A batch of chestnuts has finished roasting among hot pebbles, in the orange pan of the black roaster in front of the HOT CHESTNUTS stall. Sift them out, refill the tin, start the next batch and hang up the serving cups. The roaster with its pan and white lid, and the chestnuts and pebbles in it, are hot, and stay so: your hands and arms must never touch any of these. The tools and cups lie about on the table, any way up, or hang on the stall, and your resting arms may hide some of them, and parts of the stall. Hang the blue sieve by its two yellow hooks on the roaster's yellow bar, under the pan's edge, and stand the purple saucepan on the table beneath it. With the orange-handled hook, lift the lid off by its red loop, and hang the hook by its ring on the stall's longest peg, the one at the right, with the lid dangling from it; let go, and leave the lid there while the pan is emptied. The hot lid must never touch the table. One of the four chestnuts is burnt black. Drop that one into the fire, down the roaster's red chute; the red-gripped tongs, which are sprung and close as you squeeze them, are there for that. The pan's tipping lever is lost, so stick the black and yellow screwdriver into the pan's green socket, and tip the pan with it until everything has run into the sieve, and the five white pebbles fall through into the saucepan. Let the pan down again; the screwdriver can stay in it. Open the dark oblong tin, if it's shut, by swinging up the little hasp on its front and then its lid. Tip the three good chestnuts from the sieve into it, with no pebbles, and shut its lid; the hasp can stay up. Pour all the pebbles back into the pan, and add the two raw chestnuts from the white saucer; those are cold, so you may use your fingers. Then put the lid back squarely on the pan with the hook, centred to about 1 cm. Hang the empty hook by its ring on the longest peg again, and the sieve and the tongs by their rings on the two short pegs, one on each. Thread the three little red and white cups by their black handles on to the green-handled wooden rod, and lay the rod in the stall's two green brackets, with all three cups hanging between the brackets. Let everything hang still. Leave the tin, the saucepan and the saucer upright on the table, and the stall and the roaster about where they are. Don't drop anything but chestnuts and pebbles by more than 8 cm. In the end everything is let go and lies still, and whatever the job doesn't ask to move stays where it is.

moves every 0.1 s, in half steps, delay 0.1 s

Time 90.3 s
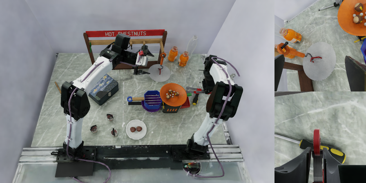C558 R616713386545589498488504401014 L525662394596529499484549414088

R495486503
R496490502
R497494503
R499498504
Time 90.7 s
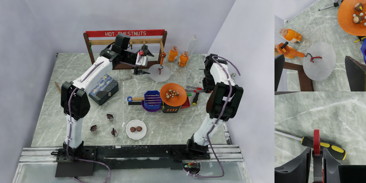C558 R615710386544590500488506401014 L525662394596529499484549414088

hold
hold
hold
hold
R498498511506496500490 L499500502496496499474
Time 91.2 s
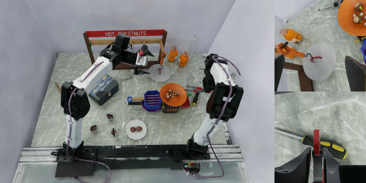C558 R615710386543590500488506401014 L525662394596529499484549414088

R493492520510492501490 L499500504491492495474
R488486532516486500490 L496502507485486493482
R484480542521480500490 L495506509479482490500
R480474554525474498490 L491504508475478489500
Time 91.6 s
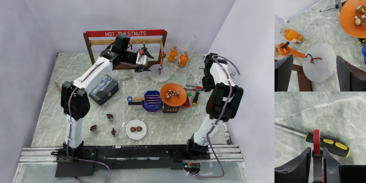C558 R614709389543590505491510401014 L525663395596527500487546412062

R476474558528470498490 L489490509476474485500
R466474566528464498490 L491482508473470482500
R457474571530460497490 L491482508472468481500
R464482559522466496490 L493480508478472483500
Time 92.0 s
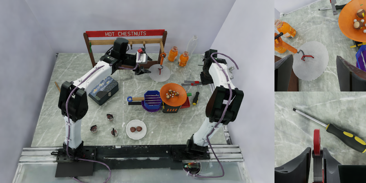C558 R609702397542588523503524403014 L524666396597522506498533406062

R459482560521464497490 L496484507475472483500
R453480560520462496490 L495488506473470482500
R457482553518466497490 L496492502475474483500
R444478555520462496490 L497490500473472482500
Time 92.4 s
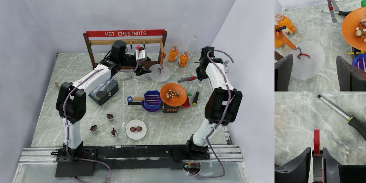C558 R602699405537585538519534408014 L523667398597518515512520403062

R437474557521460497490 L499486502473472482500
R441474552521462497490 L498484499475474483500
R433474550521460497490 L494482500475472483500
R428474546523460498490 L496482499475470480500
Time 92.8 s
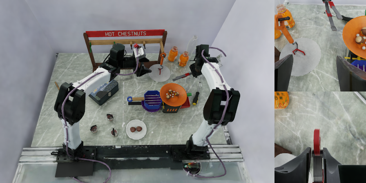C558 R592695411530581550534540415014 L522668400596515525524505403062

R433476540520462499490 L497484497476472482500
R423478534520460501490 L498484499475472480500
R420480528520458501490 L499480502475470480500
R426486523517462502490 L497482500476472482500
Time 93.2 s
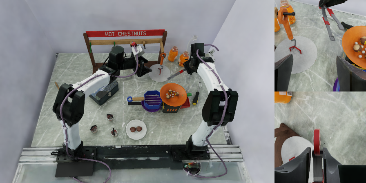C558 R580691416519577560548546425014 L521668400593512534535490407062

R419484517520458501490 L494482500475472480500
R414482513521456503490 L493482499473470479500
R428484509519462503490 L493484499477472480500
R424478505522456506490 L494488498473470479500
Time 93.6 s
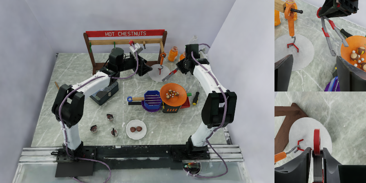C558 R568690416506574567559551438014 L520669402589511543545475414062

R419476501524452505490 L494488498470468477500
R439484500520462504490 L495490496477474480500
R442482500521464503490 L495494493475472480500
R448478502521464503490 L495496493472470481500
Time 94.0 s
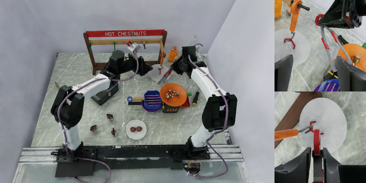C558 R557687414491570571567557453014 L519670402585512552552460425062

R449480498523462501490 L497500492469470481500
R446478495523458501490 L497500492469470481500
R443472495525452498490 L495502493470470482500
R443468495530448497490 L492506493469470484500
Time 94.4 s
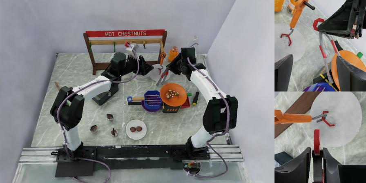C558 R550685411479566572572560467014 L520671402579514560556446438062

R448468502529448494490 L491506495466468481500
R452470503529450494490 L490506496463466481500
R457470510529454491490 L486500501462462477500
R458468514529454491490 L485496505460460476500
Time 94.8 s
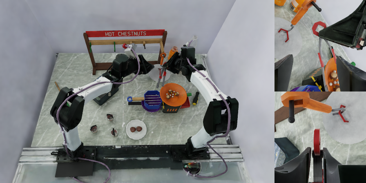C558 R544682409465560572578561487014 L519672403572517567558433455062

R458464521532456491490 L485488508466460475500
R457460528532456491490 L484480510472464478500
R453456539536452489490 L489472506483474483500
R449462546536450489490 L492464503494482489500
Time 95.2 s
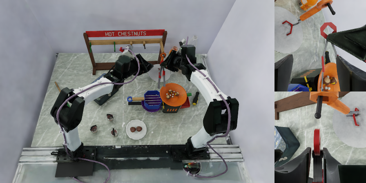C558 R539677409455556570581558507014 L517676404563525574558421477062

R445470551536446486490 L494464500499488492500
R443474551536446486490 L497466497502492494500
R452480540530456489490 L498466496505494494500
R456484536528460490490 L498466496507494495500
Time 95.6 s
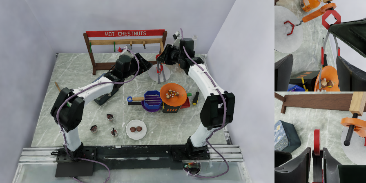C558 R533672414443550565580551531014 L517676404560526575556419483062

R461488530526464491490 L500466494507496495500
R463488534525466493490 L500474497505496497500
R467496529519470493490 L500486500
R473502525515476495490
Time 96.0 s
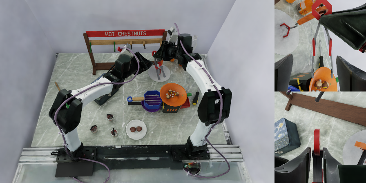C558 R528669417436546562577545546014 L517671403559523577555418482062

R477504520512478495490 L500504503
R477506517512480495490 L502506501
R476506519512480495490 L502506501
R474508520512480495490 L502504501
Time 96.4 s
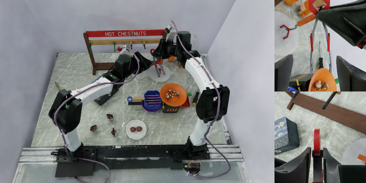C558 R526667418433545559574541554014 L516671404558523578555419483062

R476508521511480496490 L502504501
R481510518510484498490 L502504501
R487512515507486498490 L502504501
R488514511506490500490 L502504501
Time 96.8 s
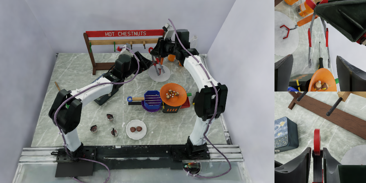C558 R524667420430544557572538559014 L516671404558523578555419483062

R489514512506490500490 L502504501
R489514512506492500490 L502504501
R491514513506492500490 L502504501
R492512512506494500490 L502504501
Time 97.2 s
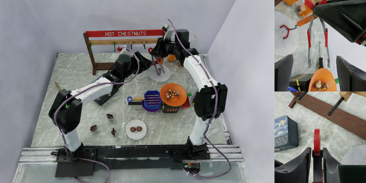C558 R524668420429544555571538560014 L516671404558523578555419483062

R494504510506496500490 L502504501
R496494507507498501490 L502504501
R499490504506498502490 L502506501
R499492502 L500506500
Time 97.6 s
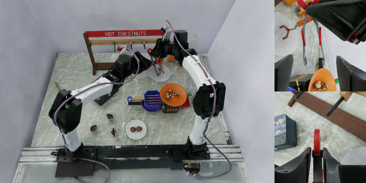C558 R523669421428544554569536562014 L516671404558523578555418482062

R500496500 L500506500
L500506500
R504502498 L500506500
R504502498 L500506500
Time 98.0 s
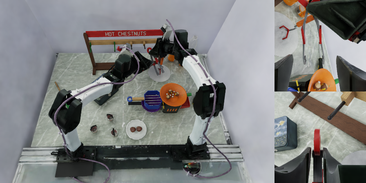C558 R522669421427542555568536563014 L516671404558523578555418482062

L500506500
L500504500
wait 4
L511510509499498502495
L523518520499496502495
L536526529499494502500
